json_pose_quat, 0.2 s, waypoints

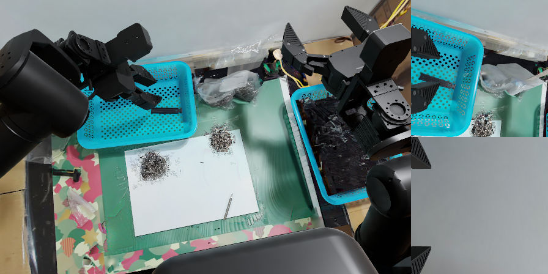R 480 -248 273, 96 10 -26, 11 -99 2, 108. L 461 83 106, 12 -39 -91, -99 -15 -7, 37. Camera 152 17 773, 26 -5 -97, -19 -98 0
{"right": {"position": [0.480, -0.248, 0.273], "rotation": [0.026, -0.792, -0.052, -0.608], "gripper": 0.108}, "left": {"position": [0.461, 0.083, 0.106], "rotation": [0.107, 0.735, -0.645, 0.178], "gripper": 0.037}}

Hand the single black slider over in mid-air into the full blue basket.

{"left": {"position": [0.462, 0.079, 0.106], "rotation": [0.102, 0.709, -0.681, 0.150], "gripper": 0.036}}
